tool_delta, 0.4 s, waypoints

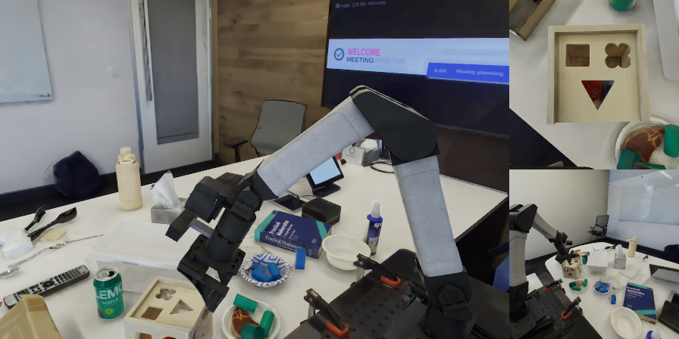R -53 463 537, -41 90 11, 24 -1 97, 74. Camera 650, 1 34 94, 100 -4 0

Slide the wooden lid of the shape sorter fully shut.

R498499489501500499500
